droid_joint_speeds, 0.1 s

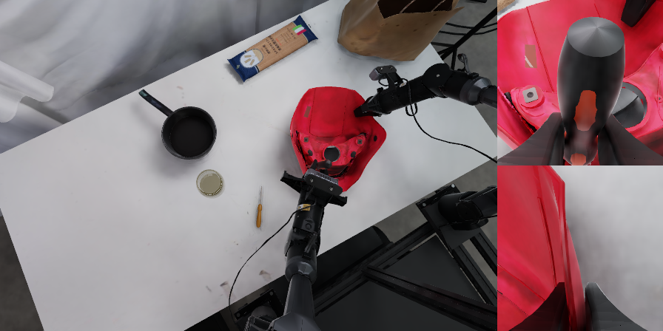R joints -5 105 -54 48 41 -32, 356 -222 71, 25 46 -85, -8 -87 -49, 8. L joints -51 95 -33 0 -29 6, 272 -10 141, 58 -67 -46, -78 -62 -10, 19. Camera 233 214 896, 17 -9 -98, -49 -87 0

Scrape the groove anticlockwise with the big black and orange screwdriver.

[0.00, 0.00, 0.00, 0.00, 0.00, 0.01, 1.00, -0.04, -0.03, 0.02, 0.03, 0.04, -0.05, 1.00]
